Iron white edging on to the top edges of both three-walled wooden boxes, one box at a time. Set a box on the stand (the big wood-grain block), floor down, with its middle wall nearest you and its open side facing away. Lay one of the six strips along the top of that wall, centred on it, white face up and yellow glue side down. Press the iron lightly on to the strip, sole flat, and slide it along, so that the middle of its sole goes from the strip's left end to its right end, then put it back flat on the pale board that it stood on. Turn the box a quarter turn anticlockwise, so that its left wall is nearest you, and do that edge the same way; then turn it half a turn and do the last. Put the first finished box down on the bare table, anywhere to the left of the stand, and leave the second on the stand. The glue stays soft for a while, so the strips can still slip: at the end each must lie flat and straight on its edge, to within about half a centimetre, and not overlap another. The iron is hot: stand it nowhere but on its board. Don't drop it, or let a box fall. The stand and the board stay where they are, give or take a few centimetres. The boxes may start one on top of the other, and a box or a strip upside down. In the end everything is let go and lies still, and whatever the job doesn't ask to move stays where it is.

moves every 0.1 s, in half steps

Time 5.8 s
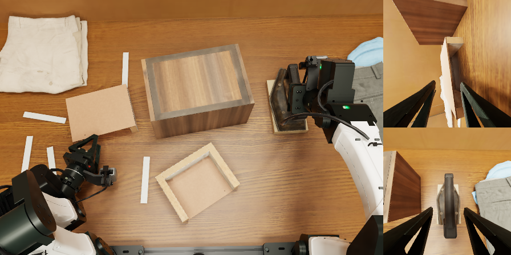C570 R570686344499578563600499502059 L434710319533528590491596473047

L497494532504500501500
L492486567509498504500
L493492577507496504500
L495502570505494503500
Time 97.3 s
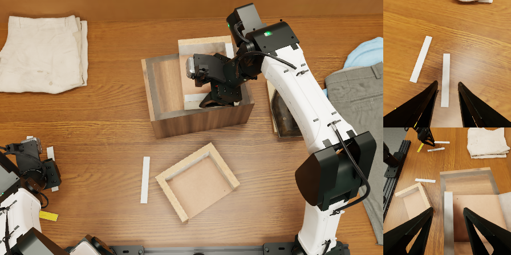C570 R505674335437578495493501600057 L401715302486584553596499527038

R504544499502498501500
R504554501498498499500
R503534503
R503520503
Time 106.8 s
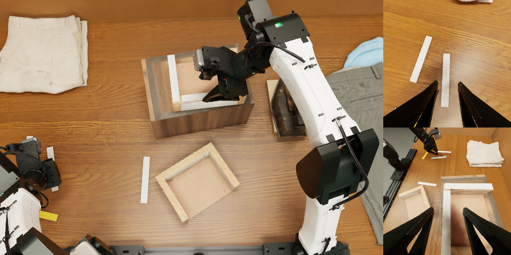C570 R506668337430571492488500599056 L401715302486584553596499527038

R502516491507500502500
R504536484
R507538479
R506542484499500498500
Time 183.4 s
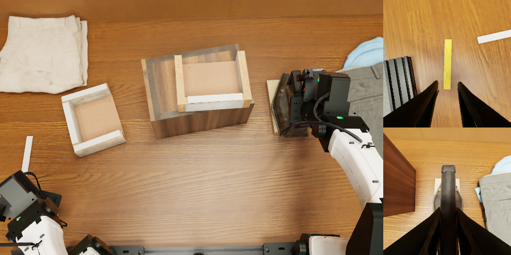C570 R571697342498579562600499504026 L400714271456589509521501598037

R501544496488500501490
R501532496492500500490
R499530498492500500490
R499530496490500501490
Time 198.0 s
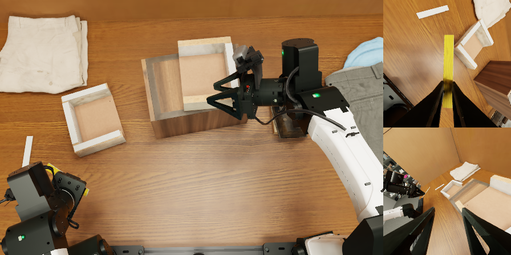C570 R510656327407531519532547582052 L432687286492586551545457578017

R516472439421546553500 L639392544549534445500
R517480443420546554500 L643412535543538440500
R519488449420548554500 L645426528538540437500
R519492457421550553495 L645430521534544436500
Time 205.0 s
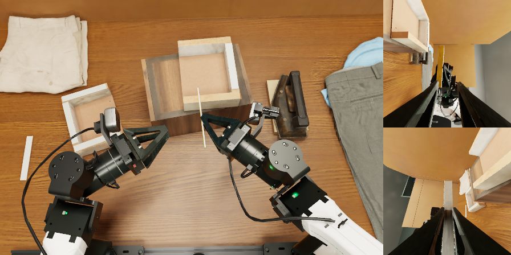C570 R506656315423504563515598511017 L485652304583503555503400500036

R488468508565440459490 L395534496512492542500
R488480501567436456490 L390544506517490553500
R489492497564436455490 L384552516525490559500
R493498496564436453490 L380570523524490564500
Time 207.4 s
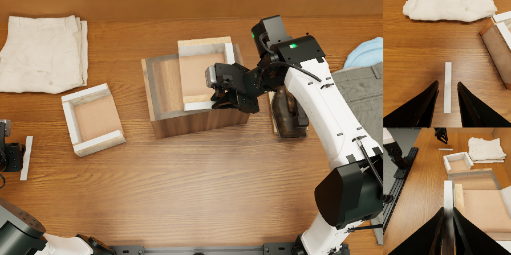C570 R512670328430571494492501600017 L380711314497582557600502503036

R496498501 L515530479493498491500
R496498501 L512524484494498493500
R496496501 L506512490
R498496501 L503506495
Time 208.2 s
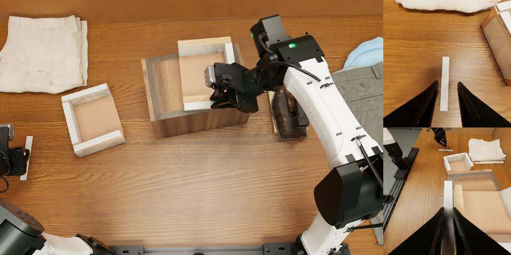C570 R512670328430571494492501600017 L381715312499584555600499503036

hold
hold
R497490526506500500490
R496480553511500503490
R498492552511500503490
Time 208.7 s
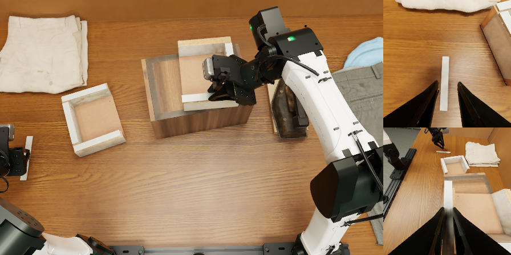C570 R510668333429570496491496600017 L381715312499584555600499503036

R501510539506500500490
R508534512498500499490
R513550501491500496490
R513542494491500496490
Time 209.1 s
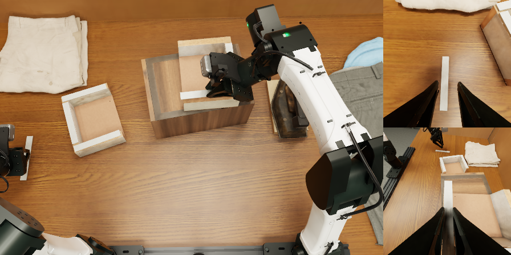C570 R509671335429570495490497599017 L381715312499584555600499503036

R513536496493502496490
R512524499
R512520499
R512518499
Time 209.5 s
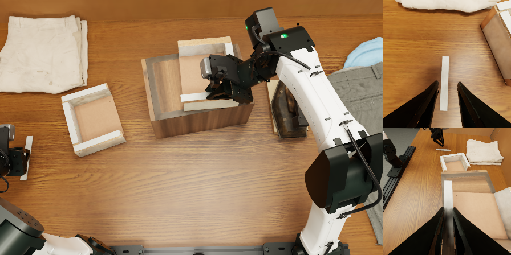C570 R509673335429570494490499599017 L381715312499584555600499503036

R512518497
R510510499
R506504500
R504500501
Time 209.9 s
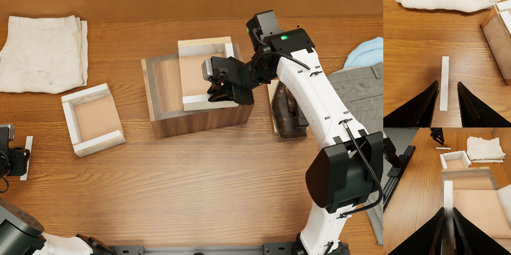C570 R511675335429570493490500600017 L381715312499584555600499503036

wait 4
R504498501
R507498502
R507498502
R507498502
R504498501
R504498501
R504498501
R502498501
hold
hold
hold
R501496502
R500496500
R501496502
R501496502
R498496501
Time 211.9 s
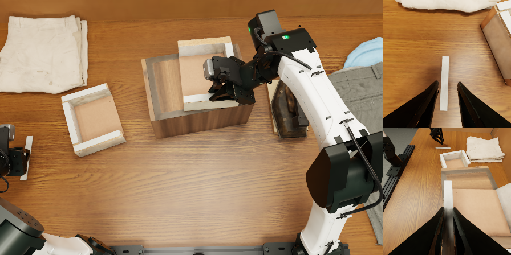C570 R511675335430571494491500600017 L381715312499584555600499503036

hold
hold
hold
R500498500501500502520
R500500500501500502520
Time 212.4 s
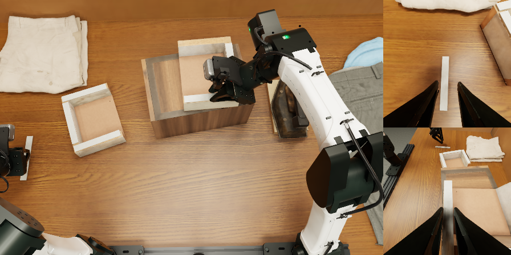C570 R512675336431572494491499600028 L381715312499584555600499503036

R499500498499500502514
R496498495
R495504495
R495512495
R496520493
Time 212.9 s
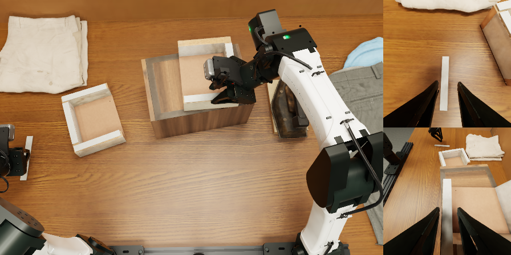C570 R512676336431572495491499600035 L381715312499584555600499503036

R496528493497498505500
R495520491497498505500
R497510490497498505500
R495506491497498505478
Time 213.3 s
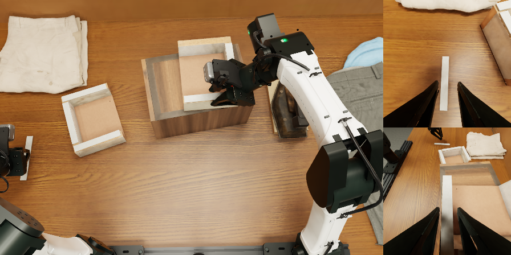C570 R512678336431572495491499600029 L381715312499584555600499503036

R496504493497498505478
R496504493497498505489
R496504493
R496504493
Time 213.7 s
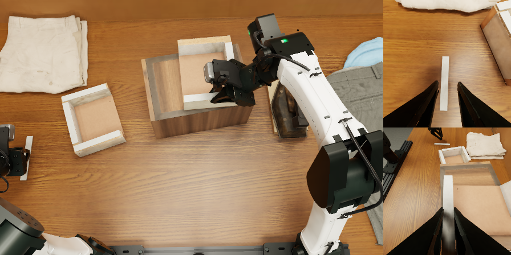C570 R512678336431572495491499600018 L381715312499584555600499503036

R496504493
R496504493497498503506
R496504493
R496504495498498501528
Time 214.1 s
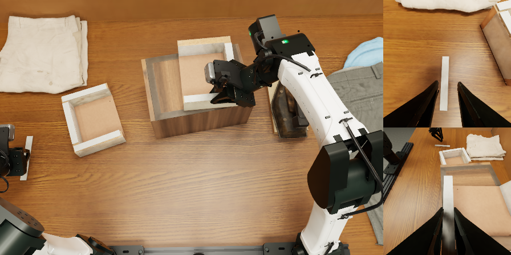C570 R512679335430571494491499600024 L381715312499584555600499503036

R497504497498500501528
R498500501500500500515
R499498502
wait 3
R499498502
R501454510504500501500
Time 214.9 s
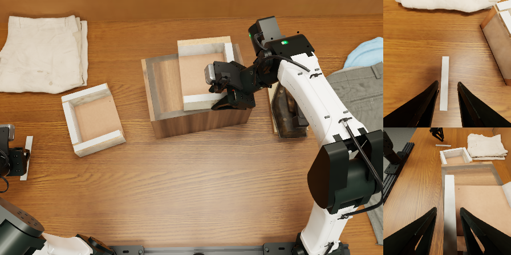C570 R512679335430571493491500600045 L381715312499584555600499503036

R501412518511500503500
R519386524513504503500
R536394519510506499500
R560432512504530491505
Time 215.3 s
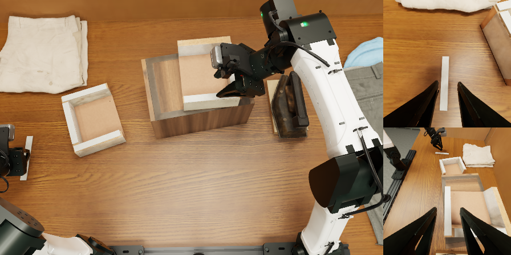C570 R515661336429570499493495600046 L381715312499584555600499503036

R572464511500552485505
R584500503492570486500
R596516500490582488500
R602540502486588494500
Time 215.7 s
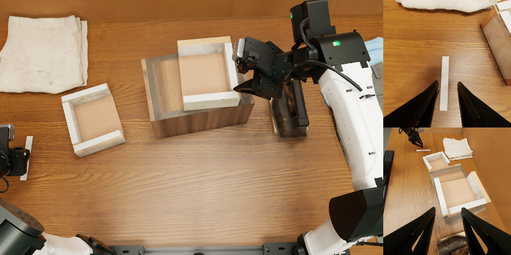C570 R527658337435572524524490596049 L381715312499584554600499503036

R604558502481592497500
R605566504479592500500
R607564503480592502500
R607562503484594500506
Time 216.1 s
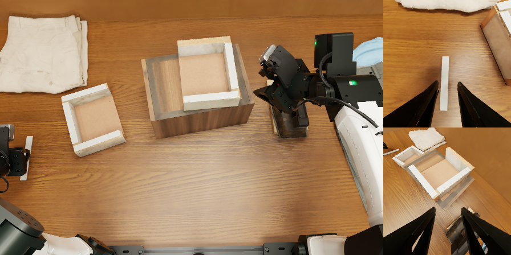C570 R542667338449572547563494577051 L381715312499584554600499503036

R609562503486594502506
R611562502486594502500
R615562503487596504500
R613558503488592503500
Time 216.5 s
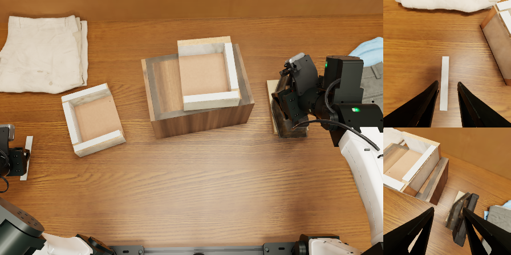C570 R557676339472574561590498544054 L381715312499584554600499503036

R611554502490590501500
R590552502489572499500
R573552500487558499500
R549538499491538498500
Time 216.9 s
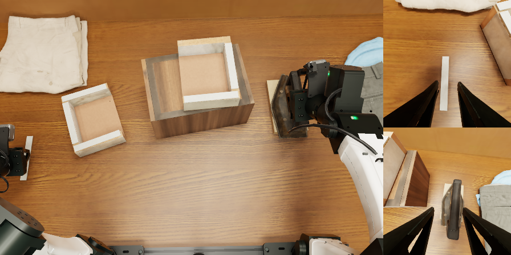C570 R567682339490576565599501514054 L381715312499584554600499503036

R533530499493526498500
R525522499493516496500
R521518500495512495500
R516518500495510495500
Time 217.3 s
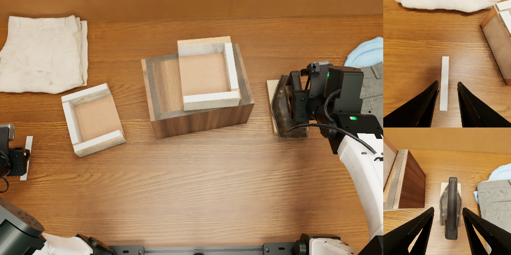C570 R569684339494576564600501509054 L381715312499584554600499503036

R516516500495510495500
R515514500495508497500
R510510499
R506504498
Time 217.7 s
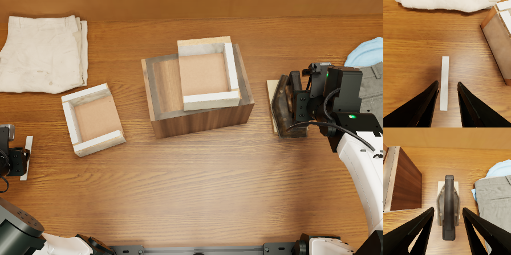C570 R571686339497578563600500505054 L381715312499584554600499503036

hold
hold
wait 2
R499520504
R501538510
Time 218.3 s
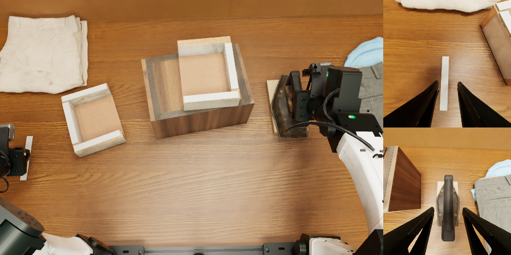C570 R571687340498577563600500504054 L381715312499584554600499503036

R502556516
R502562516
R500552515
R499542511
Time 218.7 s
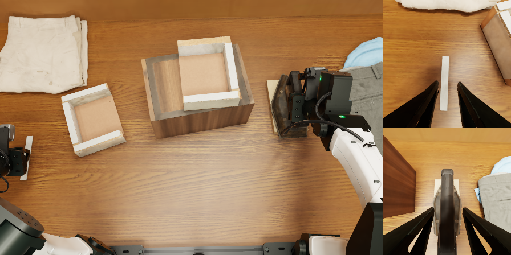C570 R572696342498578562600500504054 L381715312499584554600499503036

R498522507
R497510503
R497502503
R497500503
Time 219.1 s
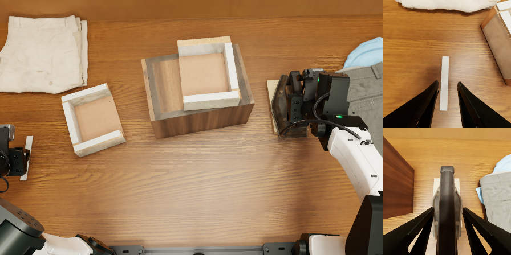C570 R572698343498578562600500504054 L381715312499584554600499503036

R497500503
hold
hold
hold
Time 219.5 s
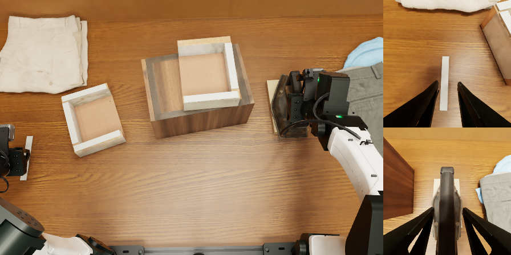C570 R572698343498578562600500504054 L381715312499584554600499503036

hold
R498500501500500500460
R498500501500500500460
R498500501500500500466
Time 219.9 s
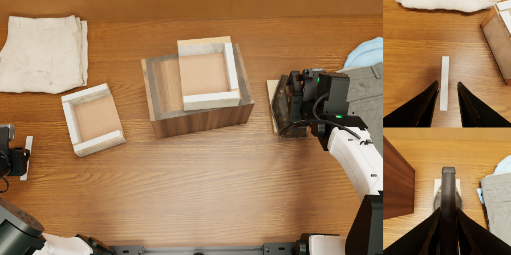C570 R571698343497578562600500504026 L381715312499584554600499503036

R500500500501500498475
R500500500501500498475
R502500499500500500474
R503442512510502499490
R502382522518500499490
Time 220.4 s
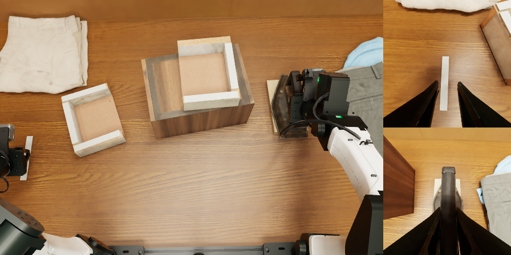C570 R572698343497579561600500504026 L381715312499584554600499503036

R500348521520500498490
R499318525527500499490
R486284533535500498490
R472254541543500498490
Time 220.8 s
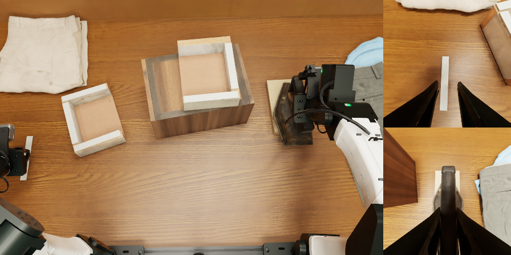C570 R571692338499587549600500504026 L381715312499584554600499503036

R452236551548500499490
R437234549549500503490
R432236538545500506490
R432246525541502507490
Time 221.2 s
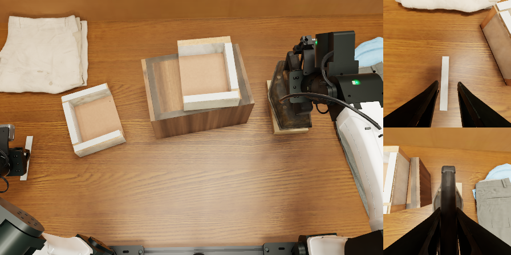C570 R561666341497585553600499508026 L381715312499584554600499503036

R437258520539504506490
R438266517537506506490
R425284507537504506490
R410298498538502508490
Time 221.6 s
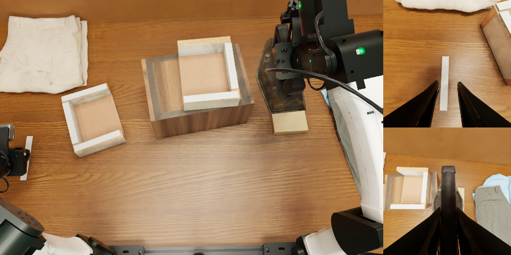C570 R548643342497585553599497510026 L381715312499584554600499503036

R387346484538498510490
R372388474535494513490
R371448463526492509490
R377486462516492506490
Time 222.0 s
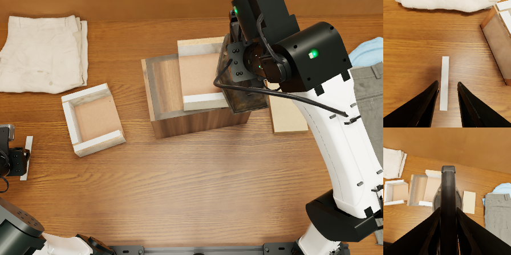C570 R523639337491583555598497521026 L381715312499584554600499503036

R383496462518494505490
R388492465520494505490
R392480472523496508490
R400470476524496510490
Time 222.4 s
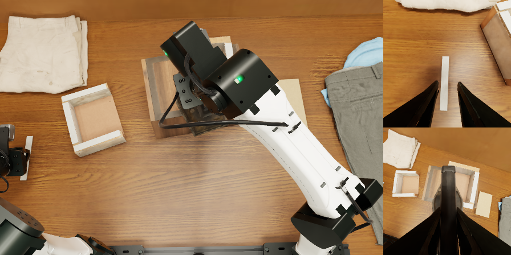C570 R500649330486585551595496532026 L381715312499584554600499503036

R432458486524500510490
R459446495524504510490
R489428505526508511490
R503420512525510514490
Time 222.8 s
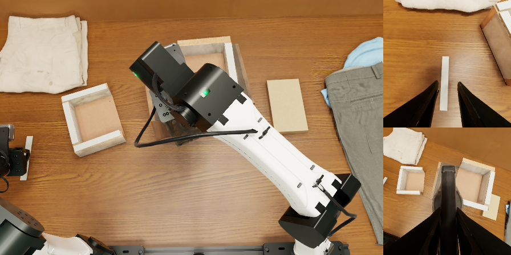C570 R492654327486585550593494536026 L381715312499584554600499503036

R506420513525510516490
R506420515525508516490
R508420512525508514490
R508420512523508514490
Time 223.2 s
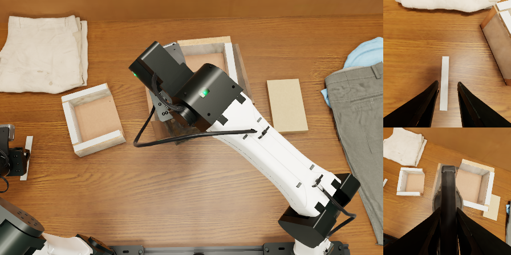C570 R492653327486584552594494534026 L381715312499584554600499503036

R509422510522506512490
R508430506520504513490
R506448500513502509490
R507462494508500506490
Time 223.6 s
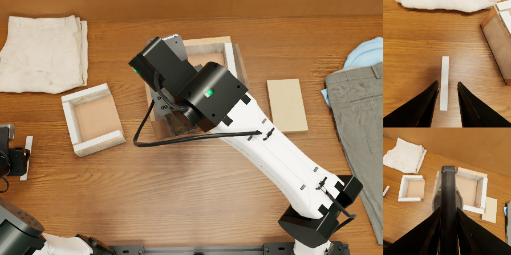C570 R492648329485580558595494532026 L381715312499584554600499503036

R508466492506500507490
R506474492504500505490
R505484495
R501494498
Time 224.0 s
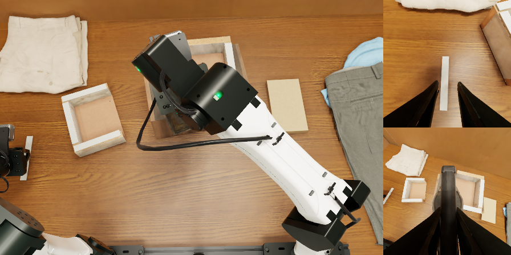C570 R492644329483578560595496531026 L381715312499584554600499503036

hold
R500504500
R500504500
R501516496501500502490
R502530493504502505490
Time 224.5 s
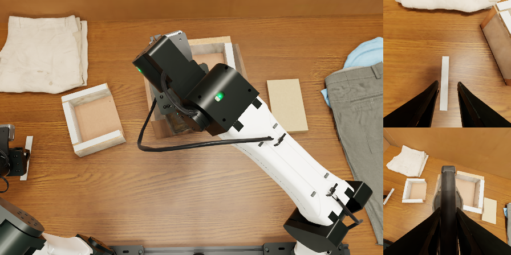C570 R492643329482577561595498531026 L381715312499584554600499503036

R504544493
R507558490495502497490
R502576499491502490490
R493590506490502488490
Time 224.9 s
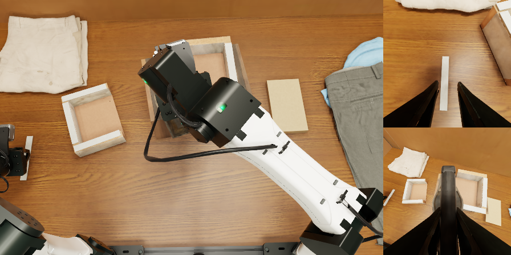C570 R492649328481576562595499530026 L381715312499584554600499503036

R495572505491500490490
R499554502493500491490
R499540502494500493490
R499536502494500493490
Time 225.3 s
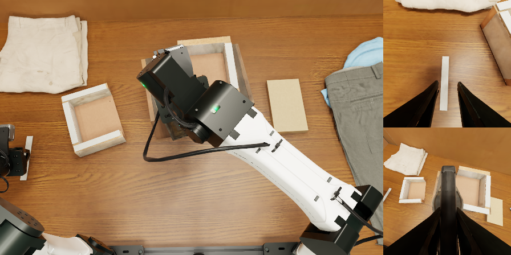C570 R492652328482577561595498530026 L381715312499584554600499503036

R499536502494500493490
R499536502494500493490
R499534502496500493490
R499526502496500495490
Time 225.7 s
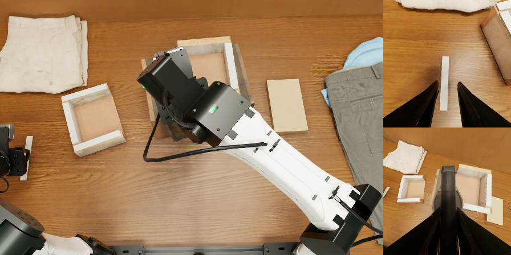C570 R492654328483578560595497530026 L381715312499584554600499503036

R499518502
R498518501
R498518501
R517522501
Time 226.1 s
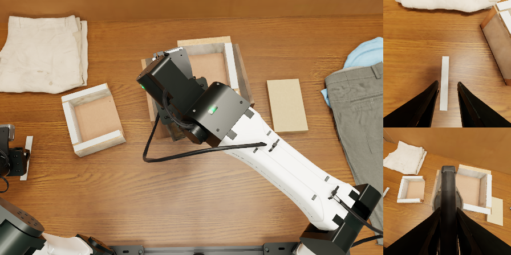C570 R492654328483577561595497530026 L381715312499584554600499503036

R536528502
R550526500495498495490
R565522502492500494490
R578520505491502490490
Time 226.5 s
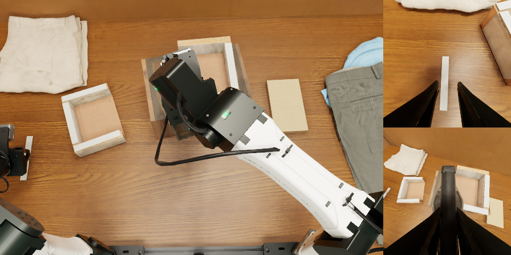C570 R497654328481576562595499531026 L381715312499584554600499503036

R581516506492502492490
R576514504492500492490
R573512502492498492490
R571510501493496491490
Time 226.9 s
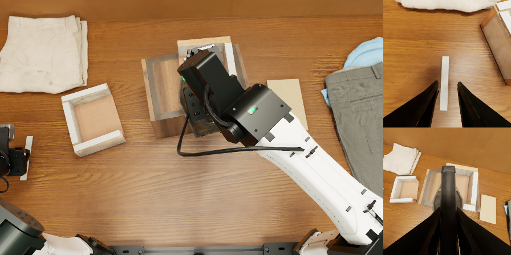C570 R507654330482577562596499529026 L381715312499584554600499503036

R572508498494496493490
R572508498496496493490
R570506499496494493490
R568506499496494493490
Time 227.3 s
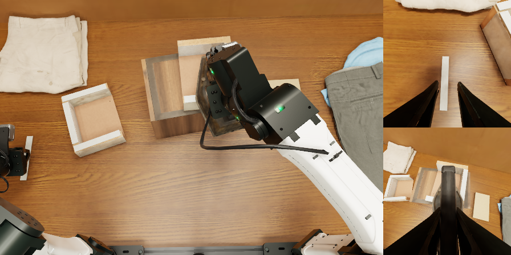C570 R517654331483578561596499528026 L381715312499584554600499503036

R566506498496494495490
R564504499496494495490
R564504499496492495490
R560504498496492495490
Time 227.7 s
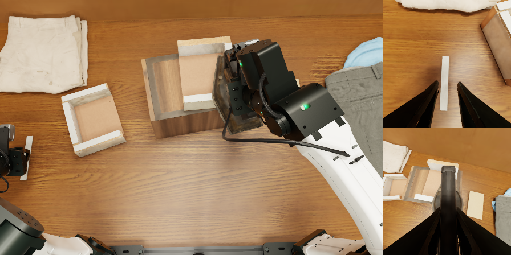C570 R527654332484578561596499527026 L381715312499584554600499503036

R555504495498492494490
R536504494498492494490
R519504493497492497490
R507504494497492497490
